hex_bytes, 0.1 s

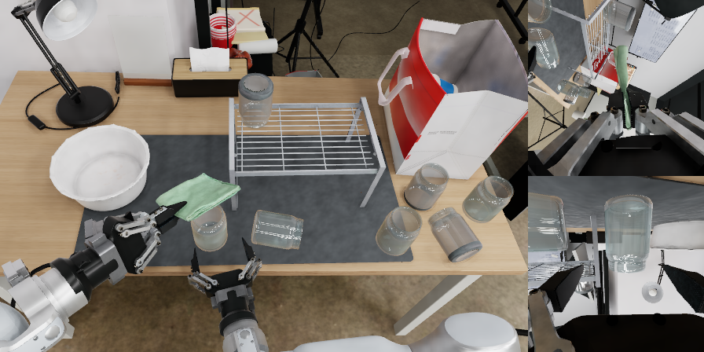R -62 763 372, -26 18 95, -96 -1 -26, 101. L -104 530 319, 67 16 73, -22 -89 39, 6. Camera 857, 3 81 58, 100 -4 0

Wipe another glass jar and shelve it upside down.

82980E80881081B7ED000800800800800800800FFF
